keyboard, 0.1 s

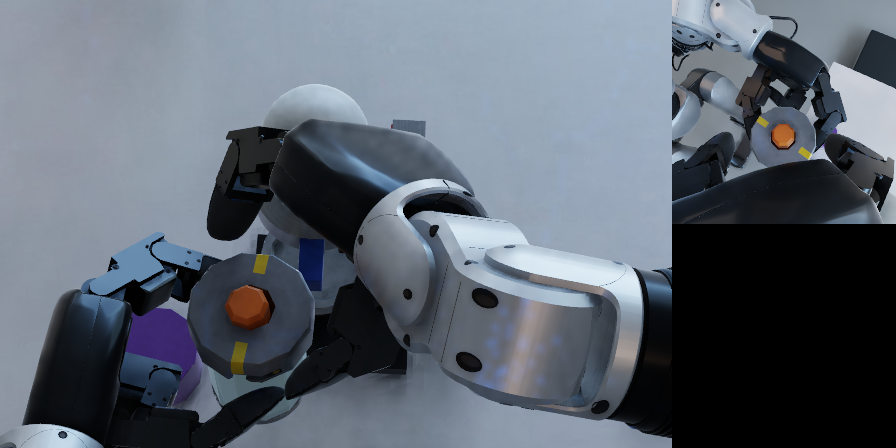R -35 613 277, -54 80 -25, -43 0 90, 79, tips -19 28 128, -21 119 125, -50 35 57. L -43 661 275, 93 25 26, -27 3 96, 52, tips 9 49 127, 11 111 135, 44 38 56. Camera 863, 0 89 46, 100 0 0

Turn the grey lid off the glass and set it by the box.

R> a1 f1 s1 z6 L> x44
